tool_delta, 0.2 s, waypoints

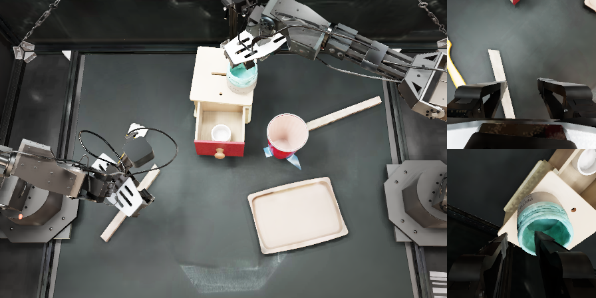R 54 779 483, -11 98 18, -86 -1 -50, 31. L -199 874 209, 38 91 16, 67 -15 -73, 43. Camera 959, -2 94 33, 100 2 0

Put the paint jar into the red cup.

R503499504500501500501 L500500500500500500499
